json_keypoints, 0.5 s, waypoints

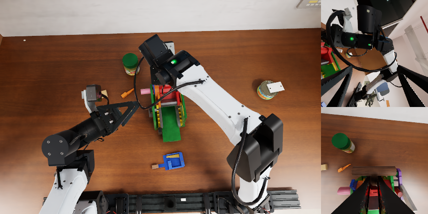R 433 7 174, 52 0 -85, 5 -100 4, 15. L 254 101 316, 43 -88 20, -39 2 92, 92. Camera 67 31 785, 36 0 -93, -2 -100 -1
{"right": {"points": [370.2, 7.7, 276.8, 431.9, 24.8, 173.7, 433.8, -10.3, 175.1]}, "left": {"points": [202.8, 207.4, 291.6, 232.1, 102.5, 366.9, 275.8, 100.4, 264.2]}}

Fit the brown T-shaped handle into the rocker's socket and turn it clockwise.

{"right": {"points": [371.9, 8.8, 276.1, 432.4, 37.6, 172.3, 435.3, -21.1, 174.3]}, "left": {"points": [203.1, 207.5, 291.7, 232.0, 102.6, 367.3, 275.9, 100.4, 263.9]}}
